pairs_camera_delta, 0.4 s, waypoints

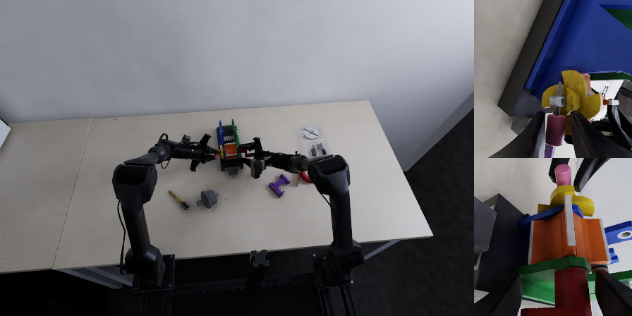R 24 -19 1118, -83 -20 52, -9 -88 -47, 57. L -94 -15 1094, 72 7 69, 42 -83 -36, 21. Camera 1005, -1 -54 -84

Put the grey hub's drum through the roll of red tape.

R: position x=+5 y=-1 z=+4 rotation rx=-0.4 ry=+0.6 rz=+0.4 grip=-1 | L: position x=+0 y=+0 z=+0 rotation rx=+0.1 ry=+0.0 rz=+0.1 grip=-1
